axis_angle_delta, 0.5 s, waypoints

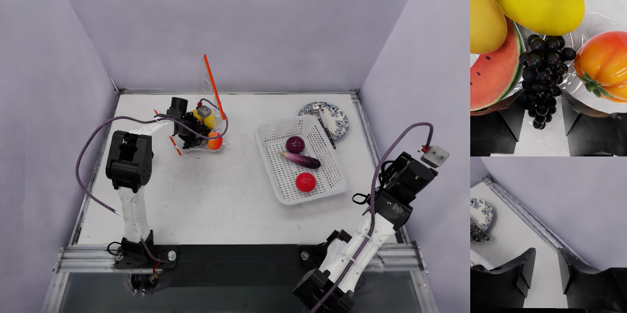R 189 -492 246, 66 -66 -35, -71 -71 0, 34. L 472 178 34, 46 -35 -82, -65 -76 -4, 53. Camera -170 2 944, 52 1 -86, 0 -100 -1

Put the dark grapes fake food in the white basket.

right rotation: -0.81 -0.58 0.08 0.1; gripper: 3.4
left position: -0.2 2.1 9.5; rotation: 0.15 0.97 -0.19 0.8; gripper: 1.1
